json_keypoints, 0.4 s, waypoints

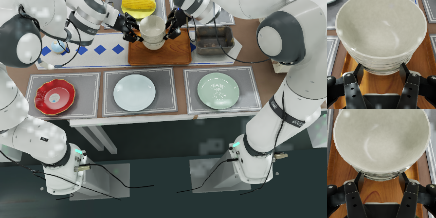R 513 -59 87, 3 58 -82, 100 -3 2, 61. L 513 54 82, 3 -73 -69, -100 -3 -1, 61. Camera -257 -12 931, 41 -2 -91, -5 -100 0
{"right": {"points": [509.4, -128.4, 184.7, 472.9, -57.7, 86.2, 553.5, -60.3, 87.5]}, "left": {"points": [510.0, 140.9, 164.6, 472.8, 52.5, 81.8, 554.0, 54.7, 82.9]}}

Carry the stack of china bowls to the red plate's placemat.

{"right": {"points": [509.0, -117.5, 193.8, 469.3, -45.6, 97.5, 549.9, -46.1, 97.6]}, "left": {"points": [510.4, 124.8, 178.2, 470.1, 35.3, 98.3, 550.7, 35.7, 97.9]}}
